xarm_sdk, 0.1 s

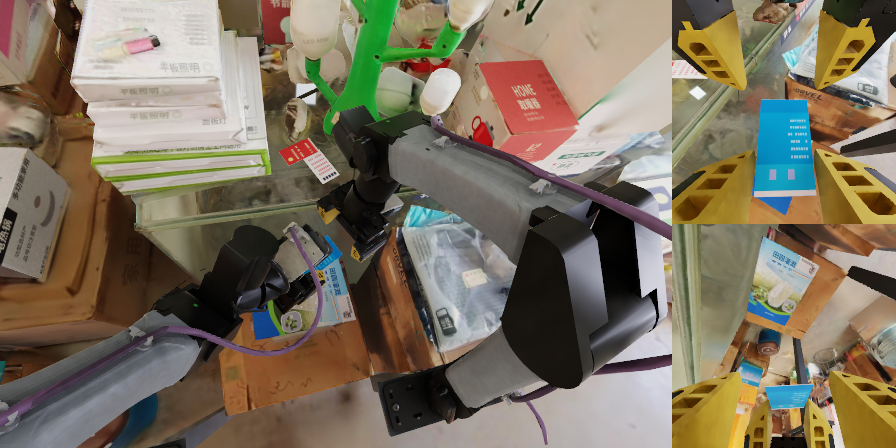R 294 -149 72, -10 21 -97, -91 -42 0, 69. L 257 -77 64, 33 -72 -61, -91 -42 0, 45. Camera 95 -22 615, 37 -20 -91, -23 -97 12
right.set_servo_cartesian([293.5, -148.8, 72.1, 179.9, 13.5, -65.2])
right.set_gripper_position(632)
left.set_servo_cartesian([256.6, -77.5, 64.4, 180.0, -52.1, -65.3])
left.set_gripper_position(409)

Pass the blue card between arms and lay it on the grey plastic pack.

right.set_servo_cartesian([284.0, -138.6, 66.5, 181.7, 9.5, -65.0])
right.set_gripper_position(620)
left.set_gripper_position(380)
